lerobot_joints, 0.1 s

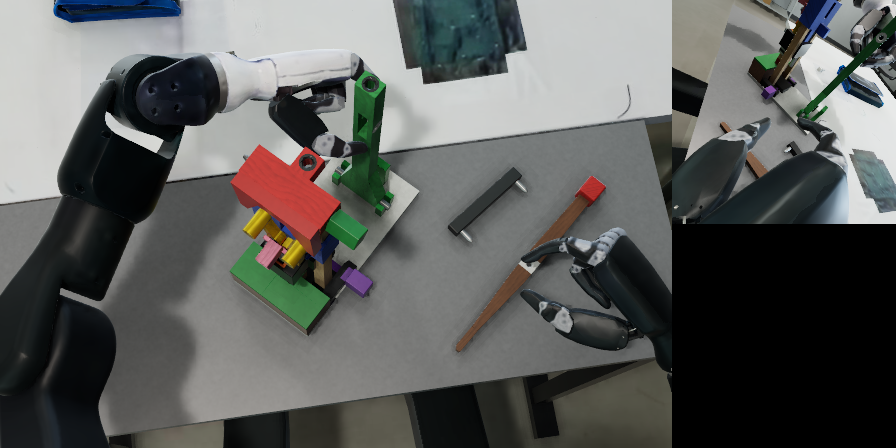R joints 1 -33 3 -15 -2 -15 13, 360 -185 128, 28 89 -36, 87 -8 49, 28, tips 20 91 173, 21 138 190, 2 93 123, -16 98 125, -34 101 121. L joints -70 20 -41 46 -16 -7 -52, 501 -43 184, -60 -63 -49, 71 -70 3, 15, tips 11 94 168, 13 132 178, 20 94 118, 37 92 111, 53 94 119. Camera 182 26 1018, 27 -3 -96, -11 -99 0
{"right_j1.pos": 1.4, "right_j2.pos": -33.5, "right_j3.pos": 3.0, "right_j4.pos": -15.4, "right_j5.pos": -2.2, "right_j6.pos": -14.8, "right_j7.pos": 12.5, "right_grip.pos": 31, "right_thumb_x.pos": 19.8, "right_thumb_y.pos": 91.2, "right_thumb_z.pos": 173.1, "right_index_x.pos": 21.0, "right_index_y.pos": 138.4, "right_index_z.pos": 189.8, "right_middle_x.pos": 1.7, "right_middle_y.pos": 92.9, "right_middle_z.pos": 122.9, "right_ring_x.pos": -16.2, "right_ring_y.pos": 98.4, "right_ring_z.pos": 124.7, "right_little_x.pos": -34.2, "right_little_y.pos": 100.8, "right_little_z.pos": 120.9, "left_j1.pos": -70.0, "left_j2.pos": 19.9, "left_j3.pos": -40.9, "left_j4.pos": 46.4, "left_j5.pos": -15.5, "left_j6.pos": -7.4, "left_j7.pos": -52.2, "left_grip.pos": 16, "left_thumb_x.pos": 11.0, "left_thumb_y.pos": 94.3, "left_thumb_z.pos": 168.1, "left_index_x.pos": 13.5, "left_index_y.pos": 131.7, "left_index_z.pos": 178.4, "left_middle_x.pos": 20.0, "left_middle_y.pos": 93.8, "left_middle_z.pos": 117.8, "left_ring_x.pos": 37.0, "left_ring_y.pos": 92.0, "left_ring_z.pos": 110.6, "left_little_x.pos": 53.1, "left_little_y.pos": 93.9, "left_little_z.pos": 118.6}

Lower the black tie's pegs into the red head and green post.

{"right_j1.pos": -4.6, "right_j2.pos": -34.6, "right_j3.pos": 5.9, "right_j4.pos": -11.8, "right_j5.pos": -3.5, "right_j6.pos": -14.7, "right_j7.pos": 15.9, "right_grip.pos": 27, "right_thumb_x.pos": 19.8, "right_thumb_y.pos": 90.8, "right_thumb_z.pos": 173.2, "right_index_x.pos": 21.0, "right_index_y.pos": 138.5, "right_index_z.pos": 189.8, "right_middle_x.pos": 1.7, "right_middle_y.pos": 92.9, "right_middle_z.pos": 122.9, "right_ring_x.pos": -16.2, "right_ring_y.pos": 98.4, "right_ring_z.pos": 124.5, "right_little_x.pos": -34.2, "right_little_y.pos": 100.8, "right_little_z.pos": 120.9, "left_j1.pos": -70.0, "left_j2.pos": 19.9, "left_j3.pos": -40.9, "left_j4.pos": 46.4, "left_j5.pos": -15.5, "left_j6.pos": -7.4, "left_j7.pos": -52.2, "left_grip.pos": 0, "left_thumb_x.pos": 11.0, "left_thumb_y.pos": 94.1, "left_thumb_z.pos": 168.2, "left_index_x.pos": 13.4, "left_index_y.pos": 131.4, "left_index_z.pos": 178.3, "left_middle_x.pos": 20.0, "left_middle_y.pos": 93.8, "left_middle_z.pos": 117.8, "left_ring_x.pos": 37.0, "left_ring_y.pos": 92.0, "left_ring_z.pos": 110.6, "left_little_x.pos": 53.1, "left_little_y.pos": 93.9, "left_little_z.pos": 118.6}
